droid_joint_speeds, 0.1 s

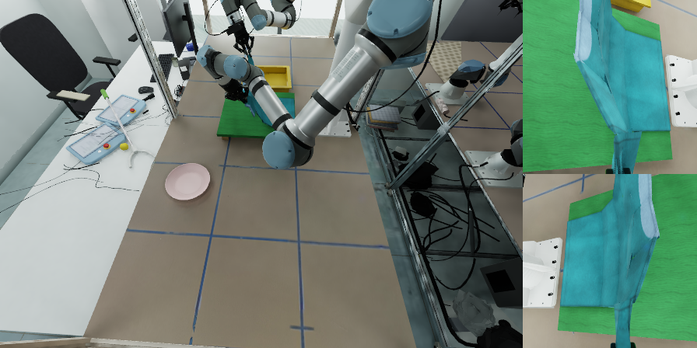R joints 59 -47 98 -129 156 -57, 500 -187 318, -40 31 -86, 91 -1 -42, 12. L joints -58 -131 -98 -56 -156 55, 494 198 295, -40 -31 -86, -91 1 42, 12. Camera 367 1124 995, 2 -57 -82, -100 -5 1

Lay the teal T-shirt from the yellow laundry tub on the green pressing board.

[-0.05, 0.31, -0.96, 0.05, 0.11, -0.44, 1.00, 0.04, -0.35, 0.98, 0.07, -0.15, 0.54, 1.00]
